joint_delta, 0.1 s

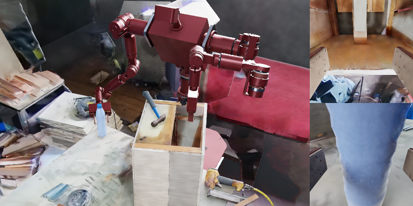R joints 123 -94 -17 -53 67 98 -135, 279 -395 100, 76 61 -21, 63 -78 0, 74. L joints -51 67 0 -93 -105 95 0, 428 261 475, 1 -1 -100, -94 -33 0, 64. Camera 1680 739 1450, -73 -39 -56, -47 88 0

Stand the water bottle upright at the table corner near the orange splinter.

R462491511397539554568501 L500500500500500500500499
